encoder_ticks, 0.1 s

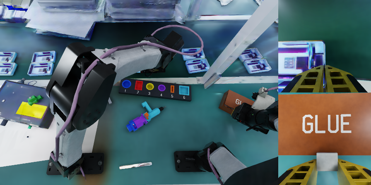R joints -53 67 32 -36 -8 -20, 155 -402 53, 31 -18 -93, -52 -85 -1, 26. L joints -44 123 93 -42 -26 -41, 392 -49 62, 51 12 -85, 5 -99 -11, 1. Camera 22 2 590, 41 -1 -91, -2 -100 0
1441,2806,2415,1638,1957,1815,26,1544,3450,3106,1575,1752,1581,1

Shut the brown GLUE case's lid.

1445,2804,2416,1642,1961,1817,23,1553,3489,3139,1616,1770,1612,0
